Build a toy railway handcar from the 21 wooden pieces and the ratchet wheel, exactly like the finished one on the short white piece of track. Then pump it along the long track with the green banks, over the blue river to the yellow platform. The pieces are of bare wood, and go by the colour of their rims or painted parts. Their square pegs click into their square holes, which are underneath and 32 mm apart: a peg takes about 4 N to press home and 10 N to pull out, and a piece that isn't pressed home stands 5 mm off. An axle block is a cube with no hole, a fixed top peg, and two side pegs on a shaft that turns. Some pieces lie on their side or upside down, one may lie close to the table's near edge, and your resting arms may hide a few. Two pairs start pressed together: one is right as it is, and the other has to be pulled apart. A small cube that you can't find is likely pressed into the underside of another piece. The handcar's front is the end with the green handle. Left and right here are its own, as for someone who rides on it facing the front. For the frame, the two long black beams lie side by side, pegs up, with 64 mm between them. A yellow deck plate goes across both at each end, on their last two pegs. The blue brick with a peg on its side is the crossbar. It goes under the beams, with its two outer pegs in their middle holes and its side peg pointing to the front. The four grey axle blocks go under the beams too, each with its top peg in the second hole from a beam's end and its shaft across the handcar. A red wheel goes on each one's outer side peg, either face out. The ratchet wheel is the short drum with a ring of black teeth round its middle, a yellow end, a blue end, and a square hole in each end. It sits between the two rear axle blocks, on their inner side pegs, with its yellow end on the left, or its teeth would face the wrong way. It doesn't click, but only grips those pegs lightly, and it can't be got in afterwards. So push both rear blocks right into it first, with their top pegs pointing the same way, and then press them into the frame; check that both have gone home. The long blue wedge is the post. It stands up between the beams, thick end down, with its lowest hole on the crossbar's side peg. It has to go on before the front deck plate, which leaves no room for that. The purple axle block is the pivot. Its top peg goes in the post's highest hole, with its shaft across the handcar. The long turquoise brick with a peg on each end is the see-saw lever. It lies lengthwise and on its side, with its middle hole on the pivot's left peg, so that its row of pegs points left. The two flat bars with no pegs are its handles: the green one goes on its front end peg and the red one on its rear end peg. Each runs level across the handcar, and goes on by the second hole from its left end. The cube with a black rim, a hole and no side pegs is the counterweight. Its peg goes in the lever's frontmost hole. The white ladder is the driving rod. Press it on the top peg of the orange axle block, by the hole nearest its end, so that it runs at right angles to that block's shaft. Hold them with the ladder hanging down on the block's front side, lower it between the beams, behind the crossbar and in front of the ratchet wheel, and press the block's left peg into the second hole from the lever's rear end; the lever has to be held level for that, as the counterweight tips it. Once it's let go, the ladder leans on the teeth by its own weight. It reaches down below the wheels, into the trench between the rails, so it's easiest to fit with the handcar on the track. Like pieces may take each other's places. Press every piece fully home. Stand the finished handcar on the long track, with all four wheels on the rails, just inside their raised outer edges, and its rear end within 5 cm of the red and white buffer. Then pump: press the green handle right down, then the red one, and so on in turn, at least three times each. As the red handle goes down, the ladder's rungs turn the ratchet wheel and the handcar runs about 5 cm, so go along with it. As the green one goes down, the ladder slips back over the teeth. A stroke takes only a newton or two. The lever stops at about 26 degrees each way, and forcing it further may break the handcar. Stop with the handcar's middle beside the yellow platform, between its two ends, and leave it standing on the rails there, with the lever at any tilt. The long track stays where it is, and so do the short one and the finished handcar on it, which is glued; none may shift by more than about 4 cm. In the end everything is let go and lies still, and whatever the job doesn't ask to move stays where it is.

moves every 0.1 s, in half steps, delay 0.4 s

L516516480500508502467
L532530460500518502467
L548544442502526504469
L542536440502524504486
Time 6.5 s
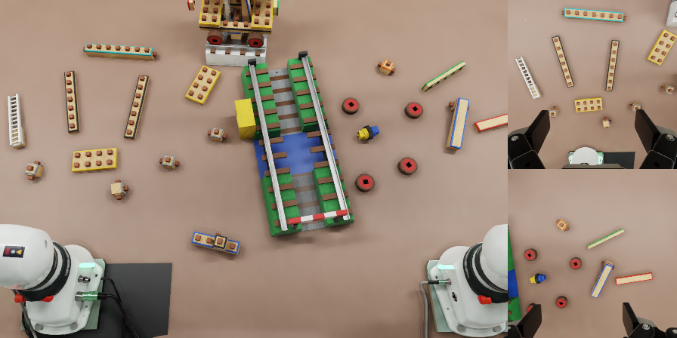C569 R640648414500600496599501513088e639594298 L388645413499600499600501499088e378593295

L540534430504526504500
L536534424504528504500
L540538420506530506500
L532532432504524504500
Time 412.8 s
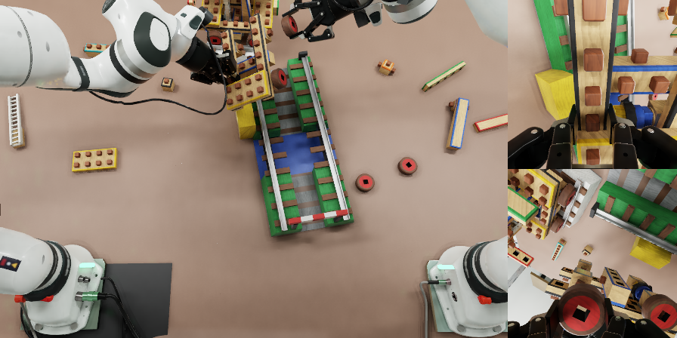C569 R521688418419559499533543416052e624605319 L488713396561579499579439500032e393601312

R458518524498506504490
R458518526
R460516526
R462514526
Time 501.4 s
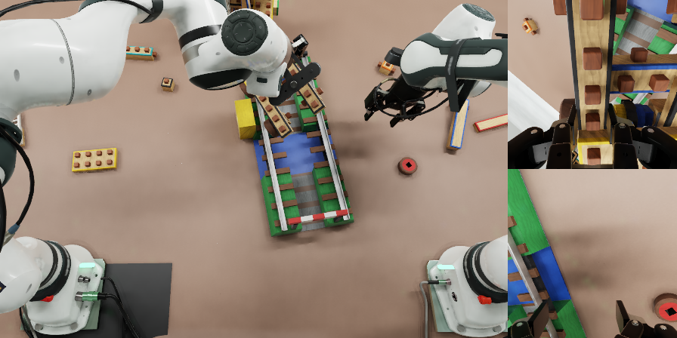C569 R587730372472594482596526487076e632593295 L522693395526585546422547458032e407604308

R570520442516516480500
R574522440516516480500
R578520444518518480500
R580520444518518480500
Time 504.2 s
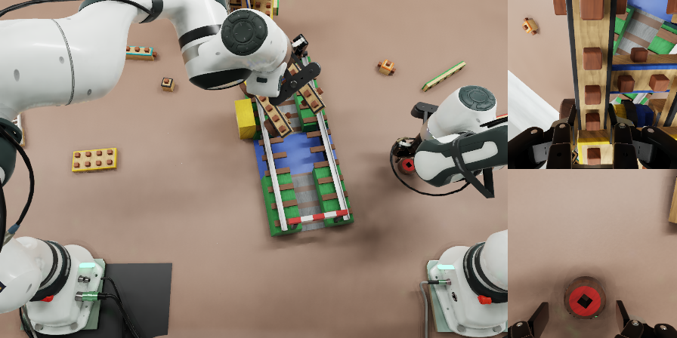C569 R613753352501600499596499473076e632592290 L522693395526585546422547458032e407604308

R500494500
R500494498
R500498496
R498500496
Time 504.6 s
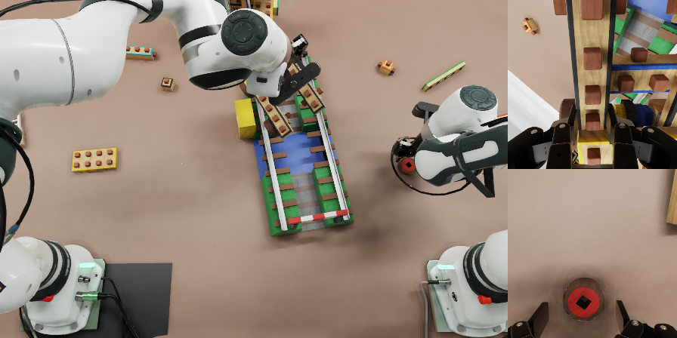C569 R613752352500600500596500472076e632592289 L522693395526585546422547458032e407604308

R498500496
R496500496
R496500496
hold
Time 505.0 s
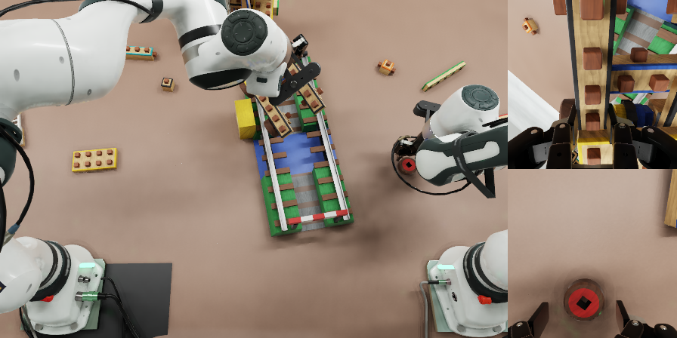C569 R614752353500600501596500471076e632592288 L522693395526585546422547458032e407604308

hold
hold
hold
hold
R502512502502500500500
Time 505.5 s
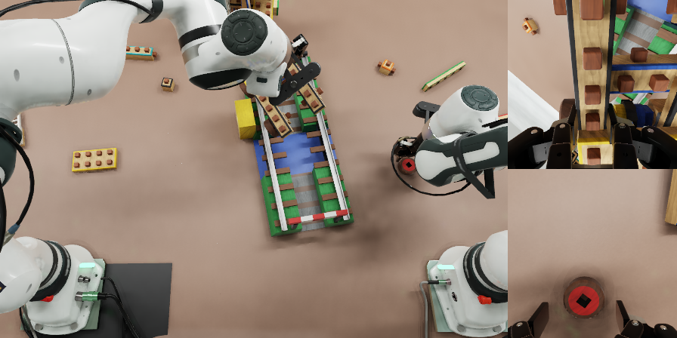C569 R613752352500600500596500472076e632592288 L522693395526585546422547458032e407604308

R502520502
R502528502
R502528504
R500532504
R500538506
R500542506
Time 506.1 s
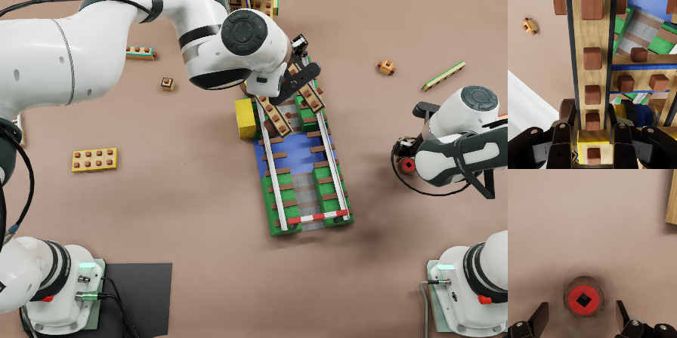C569 R613752352500600500596500472076e632592288 L522693395526585546422547458032e407604308

R500544506
R500544504
R498540506
R496536506
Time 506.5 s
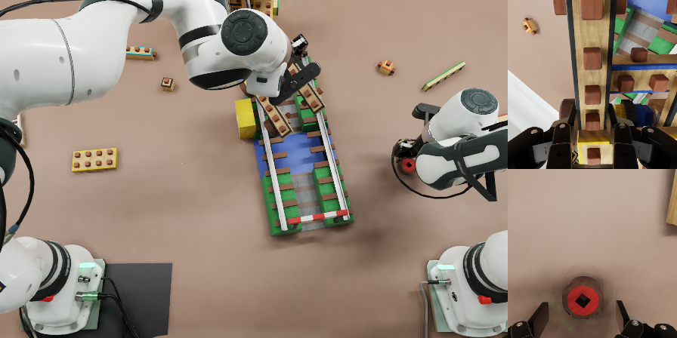C569 R614753352501600501597500474076e632592289 L522693395526585546422547458032e407604308

R496530508
R494526508
R494524510
R494524510
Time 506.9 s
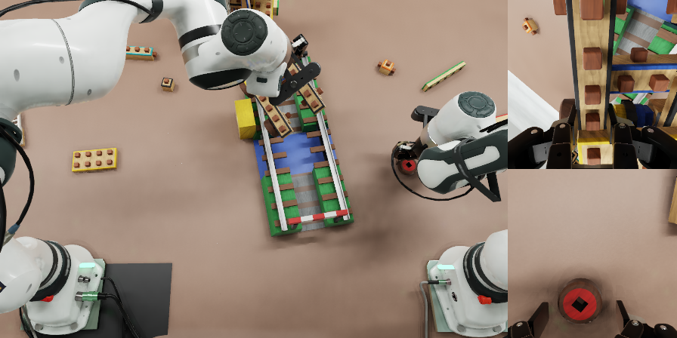C569 R614755351501600501597499474076e632593293 L522693395526585546422547458032e407604308

R494524506
R494524502
R494520496
R494512496
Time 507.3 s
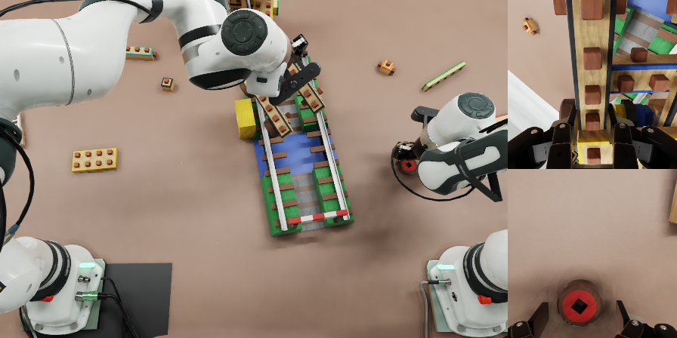C569 R614756352501600502596499473076e632593294 L522693395526585546422547458032e407604308

R496504496
R498498496
R500494498
R500494496
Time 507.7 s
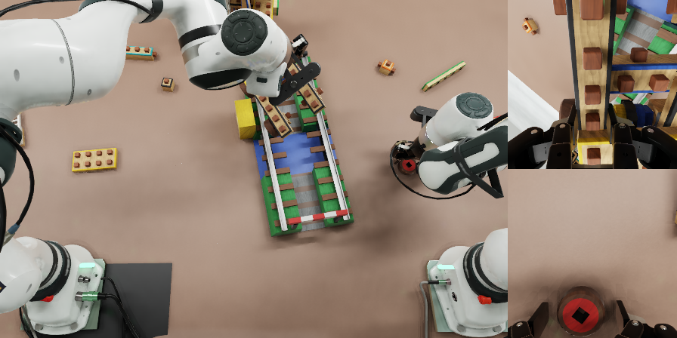C569 R614759353500600501596500472076e633594299 L522693395526585546422547458032e407604308

R502494498
R502494498
R502494498
R502494498
R502494498
R504494498
R504494498502500498460
R504494498502500498460
R504494498502502498460
R506496496500500498460
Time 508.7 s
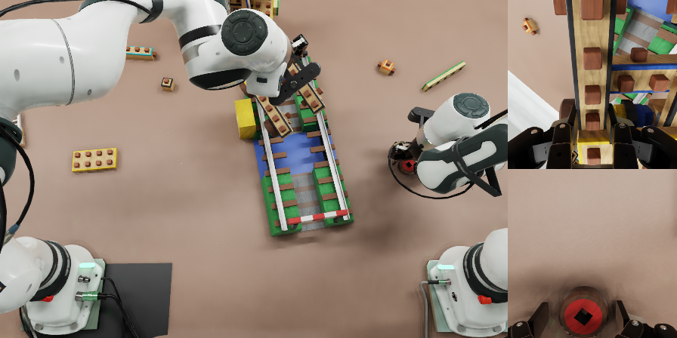C569 R613760352500600500596500472076e633595301 L522693395526585546422547458032e407604308

R506496496500500498460
R506498496500500498460
R504500498500500500460
hold
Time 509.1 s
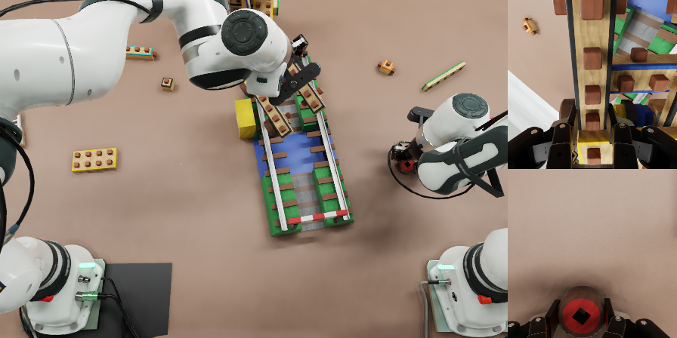C569 R613759353500600501596500472052e633595300 L522693395526585546422547458032e407604308

hold
hold
hold
hold
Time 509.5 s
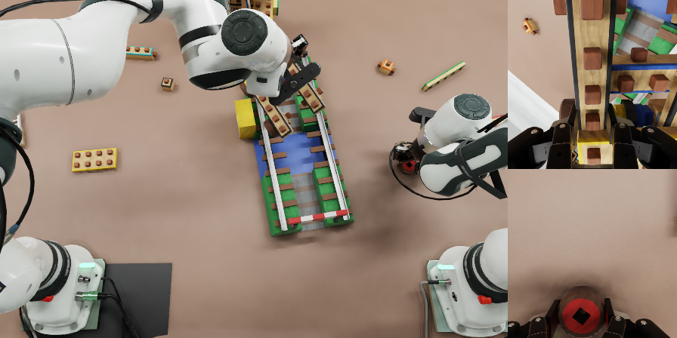C569 R614759352501600502596499472052e633594299 L522693395526585546422547458032e407604308

hold
hold
hold
hold
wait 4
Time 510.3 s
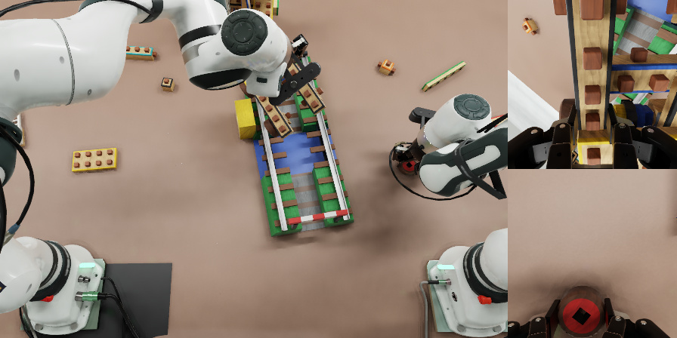C569 R614759352501600501596500472052e633594299 L522693395526585546422547458032e407604308

hold
R500472500
R500444500
R488414506498500504490
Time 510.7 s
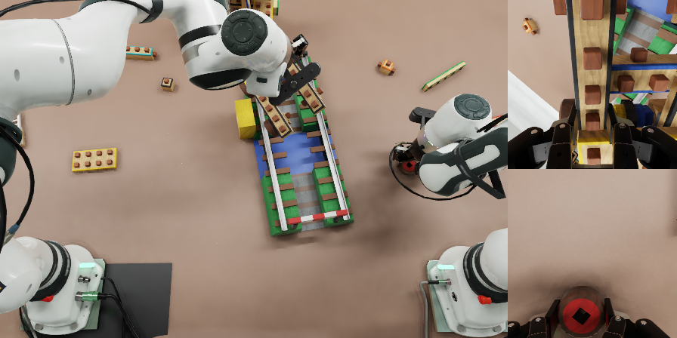C569 R614759352501600501596500472052e633594299 L522693395526585546422547458032e407604308

R476390514496500508490
R448376532490500520490
R428372546484502532490
R416376558480504540490
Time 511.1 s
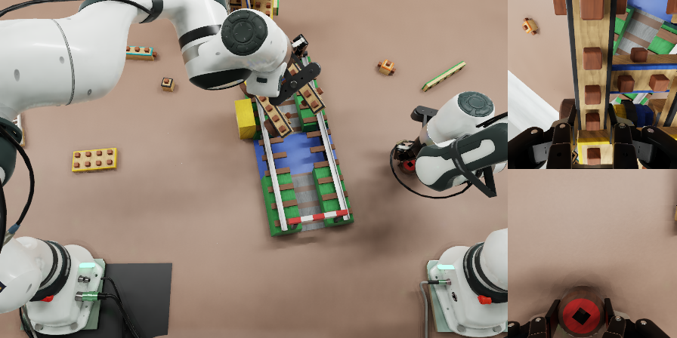C569 R614757352499600500596501471052e632594295 L522693395526585546422547458032e407604308

R412384566476504542490
R412392570474506542490
R412398570472506542490
R412402572470506542490
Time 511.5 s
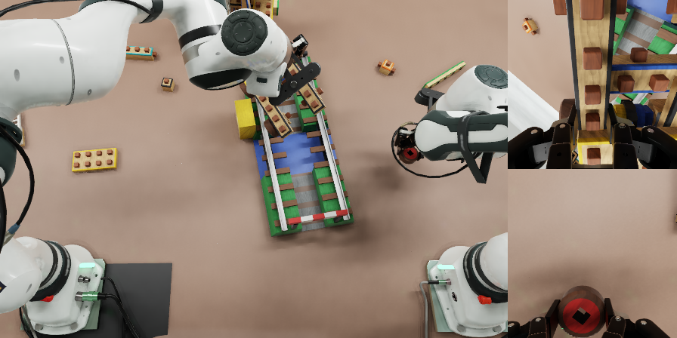C569 R606740355489599495595509470052e634591279 L522693395526585546422547458032e407604308

R414410574468504542490
R414416580466504540490
R416422584466504540490
R418426588464502538490
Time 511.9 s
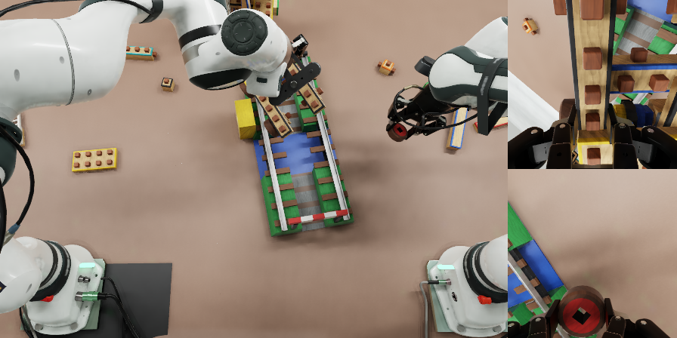C569 R593721363466593485590528466052e636591277 L522693395526585546422547458032e407604308

R420426588464502538490
R420426588464502538490
R422426590464502538490
R440454572470502528490
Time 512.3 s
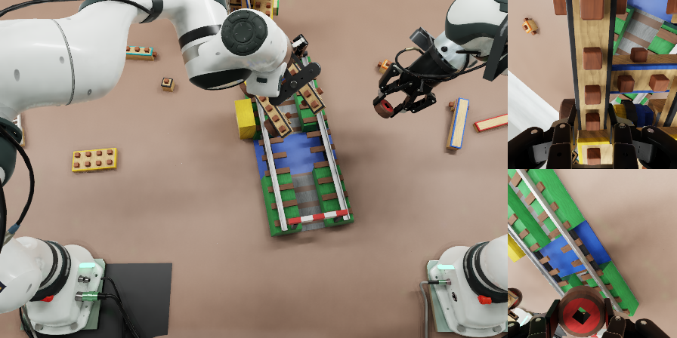C569 R578703370445579474581543460052e636591284 L522693395526585546422547458032e407604308

R460484556476502516490
R476508540480504506490
R484516528482504502490
R486516522484504500490
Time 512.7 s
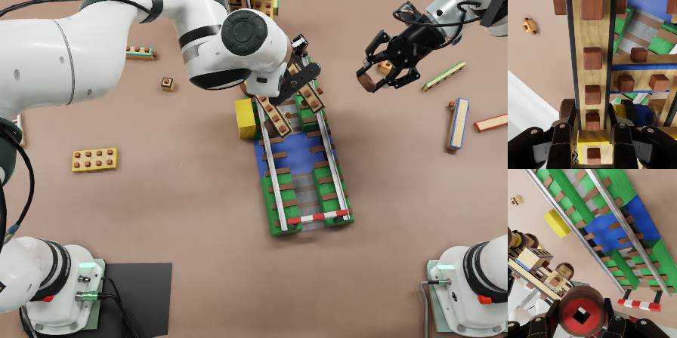C569 R564687379429561464570555454052e635594297 L522693395526585546422547458032e407604308

R486516520484504498490
R486516520484504498490
R484518522484504498490
R490520522484504498490
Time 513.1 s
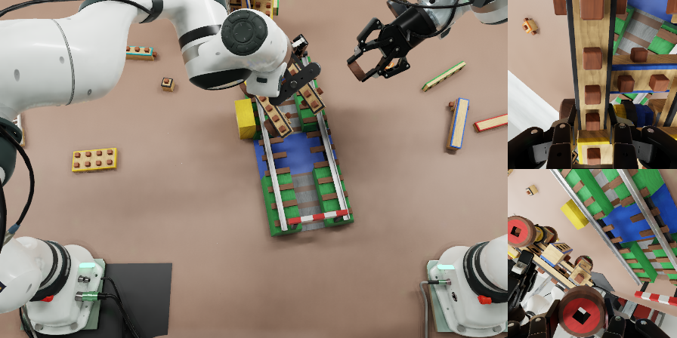C569 R559684382425553461566558451052e634596303 L522693395526585546422547458032e407604308

R494522522486504496490
R500524522486504494490
R502524522486504494490
R504524522486504494490
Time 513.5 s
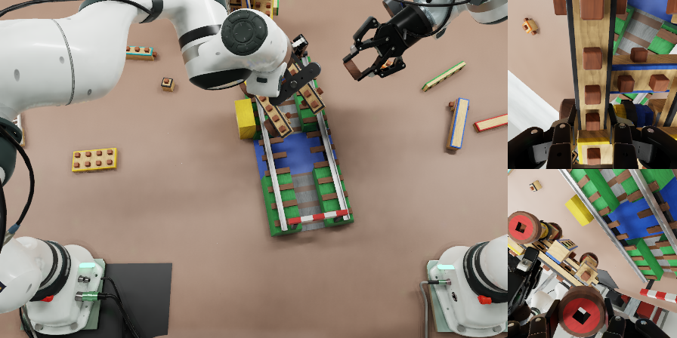C569 R556683382423551461564559451052e633596304 L522693395526585546422547458032e407604308

R504524522486504494490
R504524518488502494490
R506520514492500496490
R508514508
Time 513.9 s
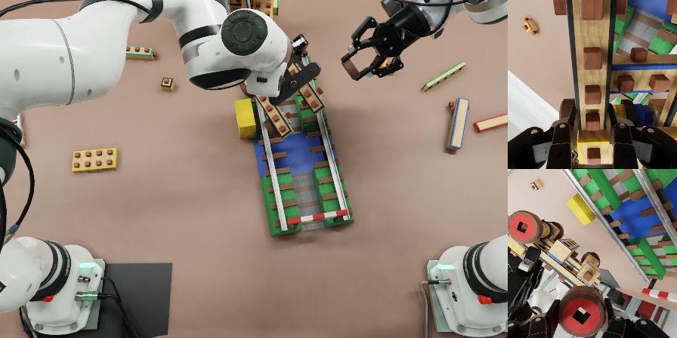C569 R555682383423550461564559450052e633596305 L522693395526585546422547458032e407604308

R508506502
R508500498
R508496494
R506498492
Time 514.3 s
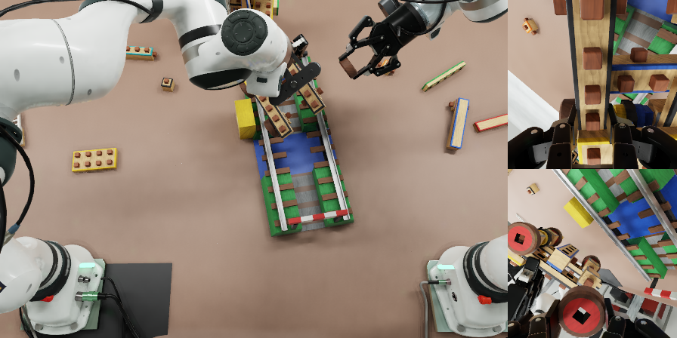C569 R555685385423549459564555446052e633598308 L522693395526585546422547458032e407604308

R504498492
R504498492
R504496492
R502496494
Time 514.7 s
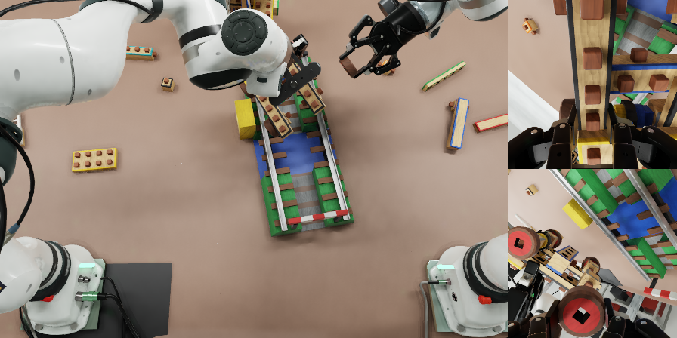C569 R555686386423549458564554446052e633599310 L522693395526585546422547458032e407604308

R502496494
R502498494
R502500494
R502504494
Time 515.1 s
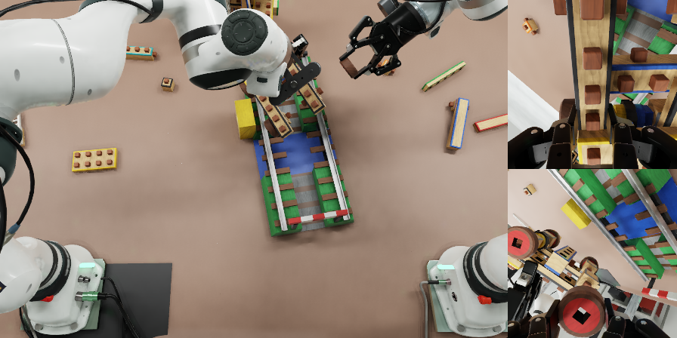C569 R556686386424549458565554446052e633599310 L522693395526585546422547458032e407604308

R502504494
R502504498
hold
hold
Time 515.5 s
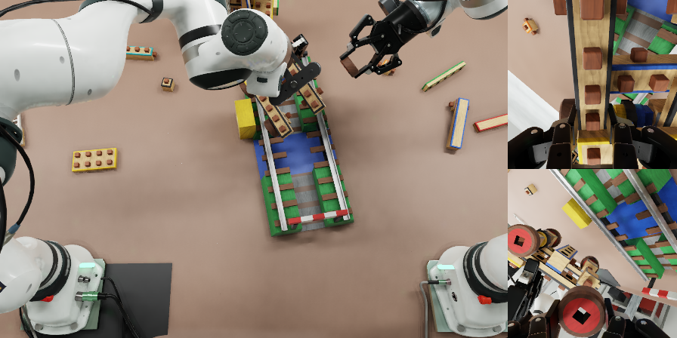C569 R556685386424550458565554447052e633598309 L522693395526585546422547458032e407604308

hold
hold
hold
hold
